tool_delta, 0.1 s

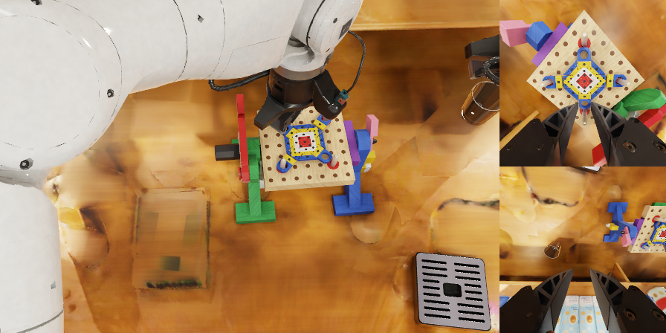R 326 507 382, -4 96 29, -100 -2 -8, 30. L 58 623 363, -1 100 0, -64 0 -76, 31. Camera 784, 0 91 42, 100 0 0

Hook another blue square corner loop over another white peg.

R500500500500500500501 L499501505500500500499
